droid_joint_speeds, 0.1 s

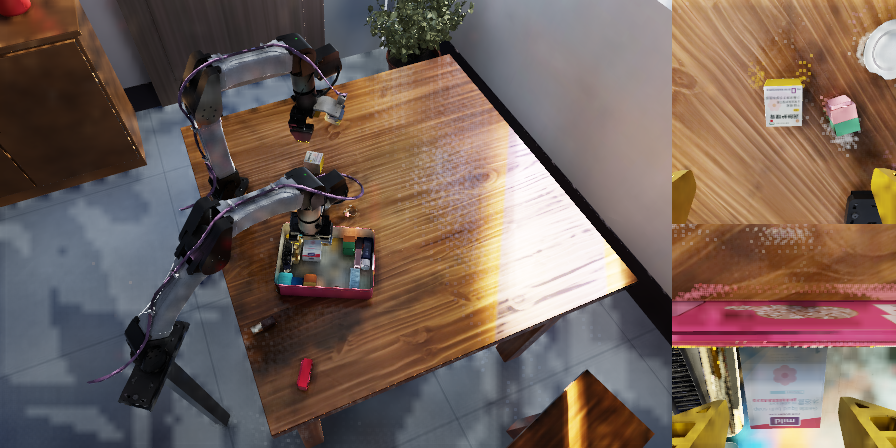R joints 53 138 122 -73 -1 -46, 278 151 51, -1 3 -100, 98 17 -1, 54. L joints 47 91 82 -78 4 47, 204 433 173, 9 0 -100, 0 -100 0, 93. Camera 495 -430 1084, -14 53 -84, 97 24 -1

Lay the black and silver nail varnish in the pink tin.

[-0.10, -0.28, 0.12, -0.12, -0.06, 0.13, 0.43, 0.00, 0.00, 0.00, 0.00, 0.00, 0.00, 0.00]
